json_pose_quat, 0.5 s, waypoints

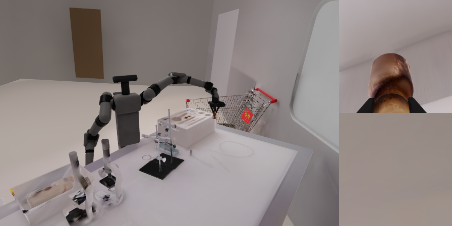R 213 -396 -319, 53 -22 -82, 27 -87 41, 89. L 237 686 245, 3 1 -100, -1 -100 -1, 21. Base. Camera 1619 -441 874, -84 43 -34, 45 89 0
{"right": {"position": [0.213, -0.396, -0.319], "rotation": [0.169, 0.936, 0.187, 0.248], "gripper": 0.089}, "left": {"position": [0.237, 0.686, 0.245], "rotation": [0.003, -1.000, 0.007, -0.015], "gripper": 0.021}, "base": [0.000, 0.000, 0.000]}

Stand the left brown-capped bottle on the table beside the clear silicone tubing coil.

{"right": {"rotation": [0.169, 0.936, 0.187, 0.247]}, "left": {"position": [0.246, 0.694, 0.136], "rotation": [0.000, -1.000, -0.005, -0.011], "gripper": 0.013}, "base": [0.000, 0.000, -0.001]}
